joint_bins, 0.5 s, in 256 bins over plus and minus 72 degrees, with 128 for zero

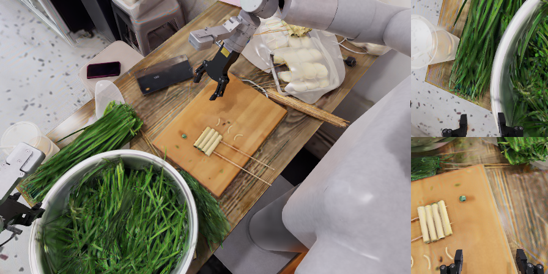R joints 41 39 -46 -92 13 40 63, 432 -63 113, 7 65 -76, 99 -16 -5, 69. L joints -51 75 45 -85 -4 21 -69, 484 448 171, 41 -16 -90, -88 -32 -34, 41. Camera 141 236 751, 27 -27 -92, -72 -69 0

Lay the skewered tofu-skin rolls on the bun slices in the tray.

149 120 93 111 116 145 132 253 105 87 147 195 167 92 126 72
